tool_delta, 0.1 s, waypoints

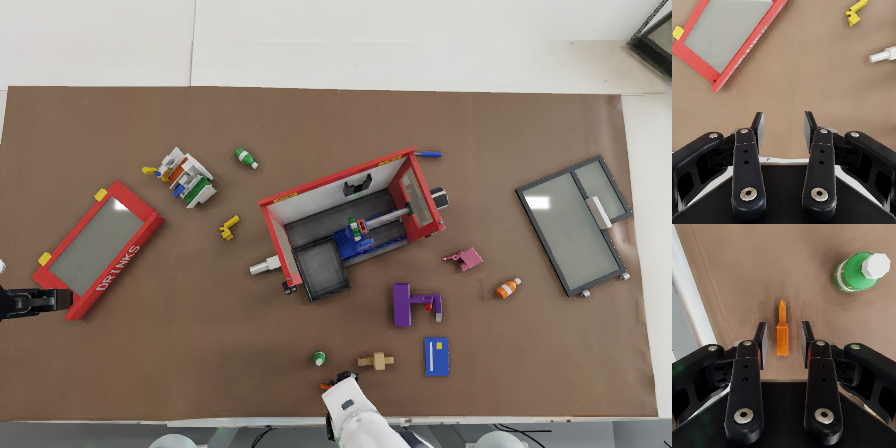R 11 864 -249, -25 97 6, 29 1 96, 31. L -399 548 -32, 0 100 0, 100 0 7, 40. Camera 890, 2 99 14, 100 -2 0

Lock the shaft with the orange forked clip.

R499499509500500500499 L500500500500500500499
